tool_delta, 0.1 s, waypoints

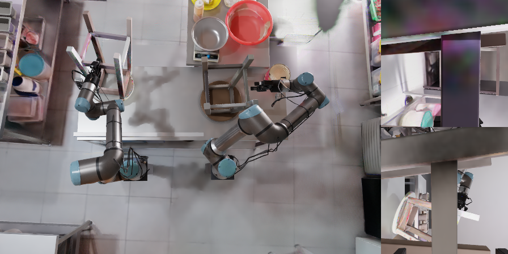R 433 1579 486, -100 2 -2, -2 -100 1, 88. L -465 1527 602, 15 34 93, 5 -94 34, 31. Camera 2736, 4 99 15, 100 -4 0

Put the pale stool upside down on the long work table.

R500500500501500499500 L501492476498500501469
